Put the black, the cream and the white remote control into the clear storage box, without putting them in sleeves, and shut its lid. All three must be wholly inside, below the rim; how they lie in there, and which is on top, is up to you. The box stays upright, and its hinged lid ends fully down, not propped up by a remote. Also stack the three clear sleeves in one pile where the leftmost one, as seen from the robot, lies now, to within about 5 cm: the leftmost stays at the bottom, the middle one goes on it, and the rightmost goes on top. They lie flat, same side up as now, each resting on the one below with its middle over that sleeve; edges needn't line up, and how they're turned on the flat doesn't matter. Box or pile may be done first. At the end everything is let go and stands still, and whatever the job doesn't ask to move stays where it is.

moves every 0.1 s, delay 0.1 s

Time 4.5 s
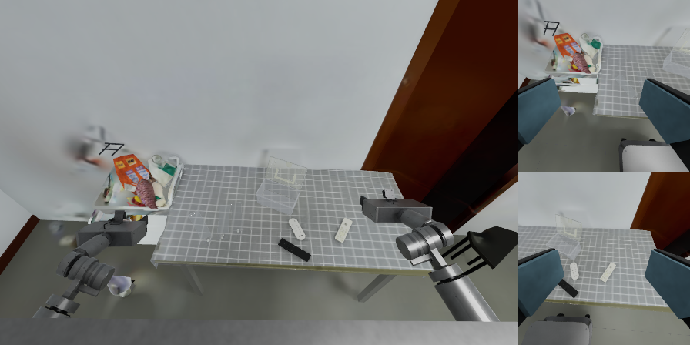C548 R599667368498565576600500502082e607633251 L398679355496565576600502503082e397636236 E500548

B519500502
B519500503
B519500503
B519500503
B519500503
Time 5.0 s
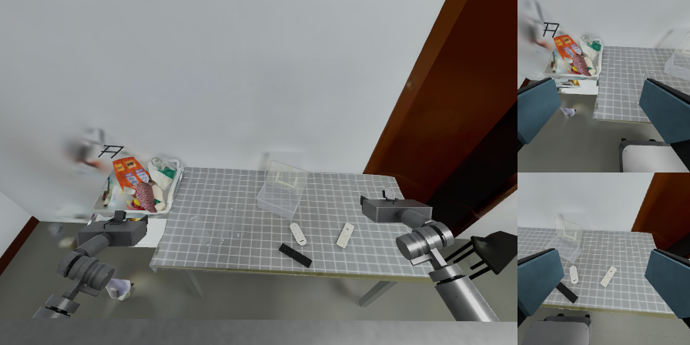C548 R593668370499565576600500502082e600634252 L391680357497565576600502503082e390637239 E500548

B519500503
B519500502
B519500502
B519500503
B519500503
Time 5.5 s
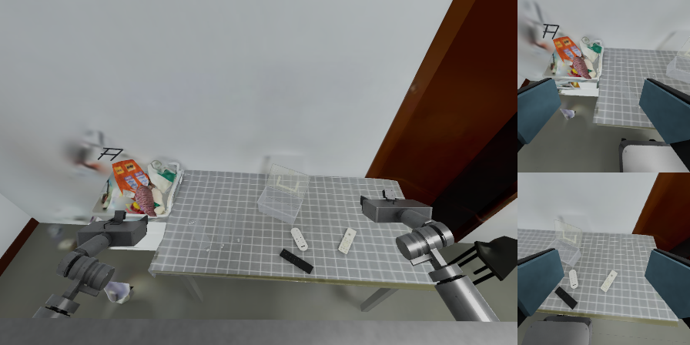C548 R597667373498565576600500503082e606633255 L395679358496565576600502504082e396636239 E500548

B519500503
B519500503
B519500502
B519500502
B519500502
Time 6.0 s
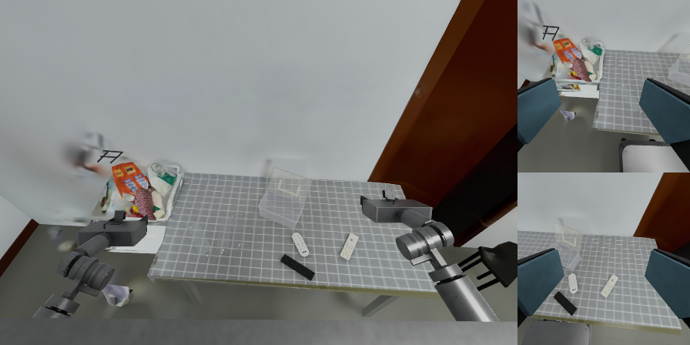C548 R597669370499565576600500501082e604635252 L395682358497565576600502502082e394638239 E500548

B519500503
B519500503
B519500503
B519500503
B519500502
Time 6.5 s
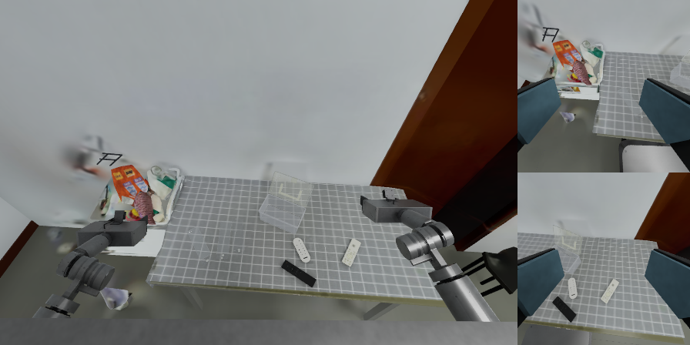C549 R595670370498565576600500502082e603636253 L394683357496565576600502503082e393639238 E500548

B519500502
B519500503
B519501503
B519501503
B519500503
